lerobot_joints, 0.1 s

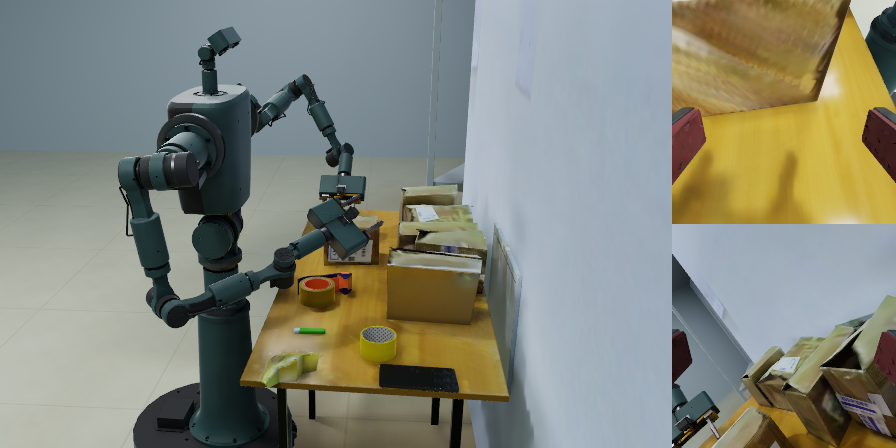R joints 97 -93 51 92 -67 6 -75, 422 -53 255, 68 70 20, 67 -49 -56, 86. L joints -42 12 97 -110 13 -44 -45, 307 360 105, -1 -82 -57, -100 2 0, 72. Camera 521 -1775 850, -10 93 -34, 99 11 0
{"right_j1.pos": 97.0, "right_j2.pos": -93.0, "right_j3.pos": 50.5, "right_j4.pos": 92.1, "right_j5.pos": -66.8, "right_j6.pos": 6.3, "right_j7.pos": -75.0, "right_grip.pos": 100, "left_j1.pos": -42.4, "left_j2.pos": 12.2, "left_j3.pos": 97.2, "left_j4.pos": -110.2, "left_j5.pos": 12.8, "left_j6.pos": -44.3, "left_j7.pos": -44.7, "left_grip.pos": 84}

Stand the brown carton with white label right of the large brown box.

{"right_j1.pos": 100.0, "right_j2.pos": -94.0, "right_j3.pos": 48.1, "right_j4.pos": 87.9, "right_j5.pos": -70.7, "right_j6.pos": 13.5, "right_j7.pos": -67.8, "right_grip.pos": 100, "left_j1.pos": -42.4, "left_j2.pos": 12.2, "left_j3.pos": 97.2, "left_j4.pos": -110.2, "left_j5.pos": 12.8, "left_j6.pos": -44.3, "left_j7.pos": -44.7, "left_grip.pos": 83}
